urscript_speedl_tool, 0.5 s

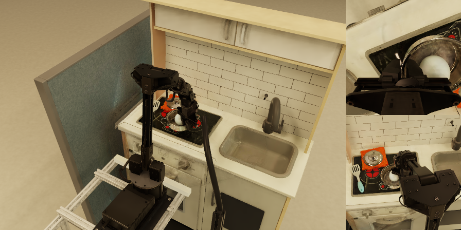R 52 754 853, 10 99 6, -62 1 79, 9. Camera 809, 0 64 77, 100 0 0

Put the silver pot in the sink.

speedl(in_tool([-0.117, -0.203, 0.026, 0.00, 0.03, -0.07]), a=5)
rq_move(255)
